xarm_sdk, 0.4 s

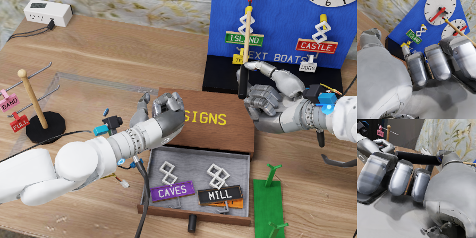R 625 -31 289, 47 82 32, 12 -41 90, 11, tips -38 -150 230, -39 -171 232, -15 -140 134, 6 -140 130, 26 -146 123. L 622 145 169, 97 25 0, 25 -97 0, 49, tips -46 141 226, -46 203 228, -16 156 126, 5 157 121, 24 162 112. Camera 36 -18 883, 59 12 -80, 20 -98 0
right.set_servo_cartesian([625.5, -30.9, 288.7, 70.8, -16.9, 156.1])
right.set_gripper_position(102)
right.move_thumb(-38.4, -149.7, 230.0)
right.move_index(-39.0, -171.5, 231.9)
right.move_middle(-14.9, -139.9, 133.9)
right.move_ring(6.0, -140.3, 130.1)
right.move_little(25.6, -145.5, 122.6)
left.set_servo_cartesian([622.4, 144.6, 168.6, -100.2, -89.8, -65.2])
left.set_gripper_position(447)
left.move_thumb(-46.1, 141.5, 226.3)
left.move_index(-46.0, 202.7, 227.5)
left.move_middle(-16.0, 156.0, 126.1)
left.move_ring(4.8, 156.7, 121.2)
left.move_little(23.9, 162.1, 112.1)

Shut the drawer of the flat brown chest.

right.set_servo_cartesian([644.1, -22.1, 269.9, 70.7, -17.0, 156.0])
right.set_gripper_position(0)
right.move_thumb(-38.7, -149.3, 230.2)
right.move_ring(6.0, -140.2, 130.2)
left.set_servo_cartesian([622.4, 144.6, 168.5, -101.7, -89.8, -63.6])
left.set_gripper_position(468)
left.move_thumb(-46.1, 141.7, 226.3)
left.move_index(-45.8, 202.3, 227.5)
